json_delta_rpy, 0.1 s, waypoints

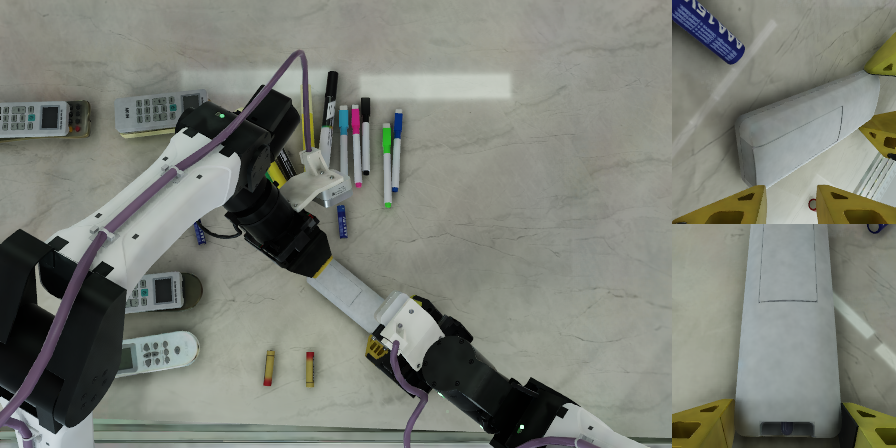R 186 -58 14, 48 57 -67, 77 -64 0, 44. L 262 39 47, -44 -48 -76, -48 -59 65, 21. Camera 151 -1 847, 20 1 -98, 0 -100 -1

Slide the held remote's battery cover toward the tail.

{"right": {"position": {"x": 0.2, "y": 0.2, "z": 0.2}, "rotation": {"roll": -0.4, "pitch": 0.1, "yaw": -0.3}, "grip": 0.36}, "left": {"position": {"x": 0.9, "y": 0.2, "z": -8.6}, "rotation": {"roll": 0.1, "pitch": -0.1, "yaw": 0.4}}}
